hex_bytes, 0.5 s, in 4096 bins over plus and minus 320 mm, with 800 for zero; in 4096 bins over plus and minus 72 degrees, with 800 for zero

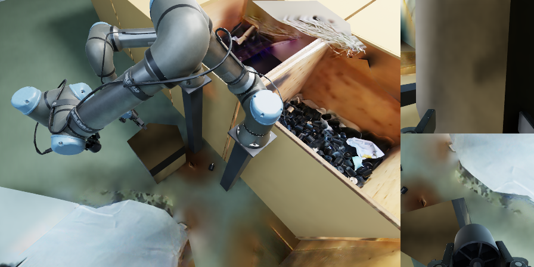R -464 712 347, 8 100 -1, -90 7 -44, 47. L -418 1198 714, 56 67 -49, -50 74 44, 88. Camera 1674, 0 87 49, 100 0 0

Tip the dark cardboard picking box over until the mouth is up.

800800800800800800EB683667E876800800800000
